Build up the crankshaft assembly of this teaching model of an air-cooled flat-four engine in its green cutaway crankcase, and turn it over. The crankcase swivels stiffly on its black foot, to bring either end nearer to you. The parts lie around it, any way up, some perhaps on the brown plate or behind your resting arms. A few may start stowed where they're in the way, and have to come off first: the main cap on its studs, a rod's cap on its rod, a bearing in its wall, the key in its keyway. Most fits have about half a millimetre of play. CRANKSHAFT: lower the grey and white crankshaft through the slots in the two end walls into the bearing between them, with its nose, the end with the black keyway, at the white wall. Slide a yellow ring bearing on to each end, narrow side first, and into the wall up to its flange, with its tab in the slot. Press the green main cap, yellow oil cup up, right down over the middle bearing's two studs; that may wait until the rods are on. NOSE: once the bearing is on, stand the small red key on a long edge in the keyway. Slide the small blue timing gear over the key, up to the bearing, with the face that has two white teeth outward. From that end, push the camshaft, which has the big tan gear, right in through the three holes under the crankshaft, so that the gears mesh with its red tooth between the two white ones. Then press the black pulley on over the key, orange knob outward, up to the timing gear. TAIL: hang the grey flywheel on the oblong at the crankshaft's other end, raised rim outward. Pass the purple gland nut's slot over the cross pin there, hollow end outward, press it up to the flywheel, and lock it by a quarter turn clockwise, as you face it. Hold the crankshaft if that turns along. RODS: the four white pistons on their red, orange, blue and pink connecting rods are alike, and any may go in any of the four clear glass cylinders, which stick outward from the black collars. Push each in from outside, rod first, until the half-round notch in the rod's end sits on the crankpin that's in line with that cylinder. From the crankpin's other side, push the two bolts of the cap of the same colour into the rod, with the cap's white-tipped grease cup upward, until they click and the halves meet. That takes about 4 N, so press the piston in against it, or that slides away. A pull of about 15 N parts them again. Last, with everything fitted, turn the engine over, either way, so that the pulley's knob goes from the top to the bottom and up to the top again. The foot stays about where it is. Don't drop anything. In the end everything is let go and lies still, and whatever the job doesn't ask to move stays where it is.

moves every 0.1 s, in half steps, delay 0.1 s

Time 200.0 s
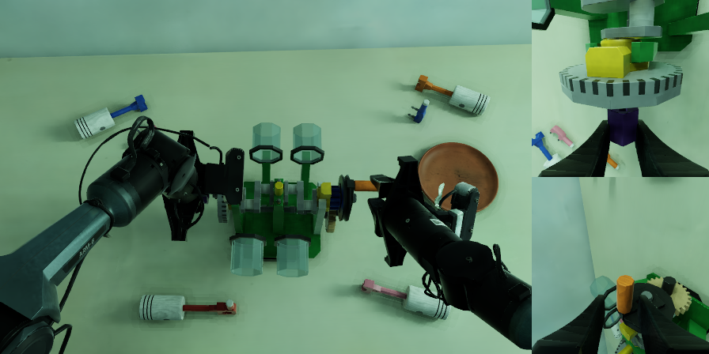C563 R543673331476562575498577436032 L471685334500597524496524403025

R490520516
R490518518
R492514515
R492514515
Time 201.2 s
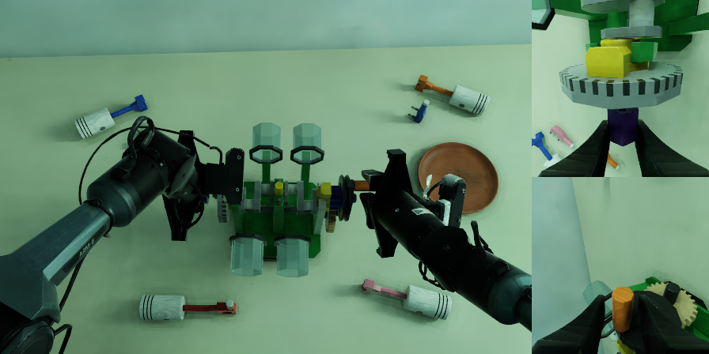C563 R541678336475563573499576434027 L471685334500597524496524403025

R500500500500500500492
hold
hold
hold
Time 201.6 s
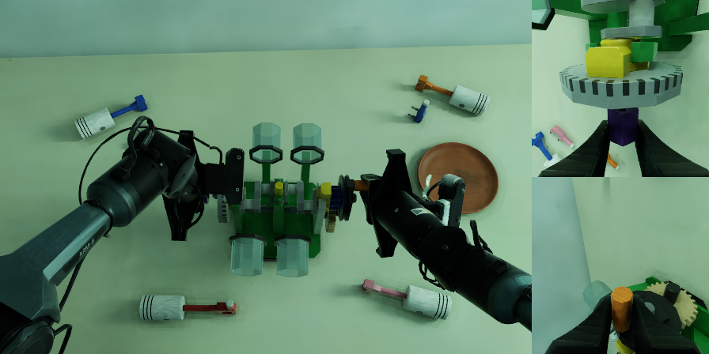C563 R541678336475563573499576435018 L471685334500597524496524403025

R500500500500500500482
hold
hold
hold
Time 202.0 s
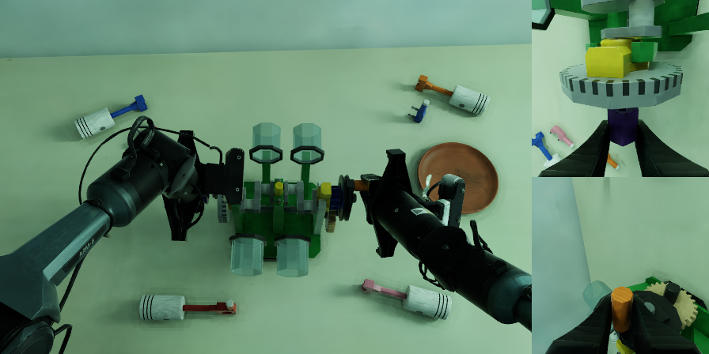C563 R541678336475563573499576435018 L471685334500597524496524403025

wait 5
R501500494
R502502488
R502502486
R501502482
R503504479
R503504481
R504504485
